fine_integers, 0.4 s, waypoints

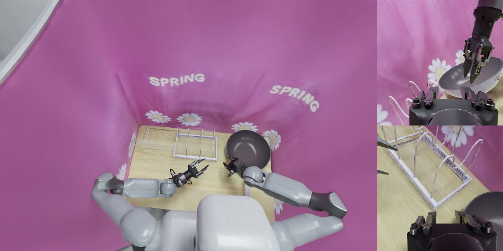R 421 -168 157, 48 30 -82, 74 -65 20, 40. L 385 -34 207, 63 -76 -16, -75 -53 -39, 46. Camera 64 57 1346, 45 3 -89, 6 -100 0
42075,-16790,15689,-26460,-12919,-9140,3968,38485,-3429,20701,17471,-13162,18031,4583

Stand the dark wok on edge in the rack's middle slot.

40383,-19897,14872,-27837,-14337,-7533,4608,31419,-10845,17236,11766,-16064,19525,5356
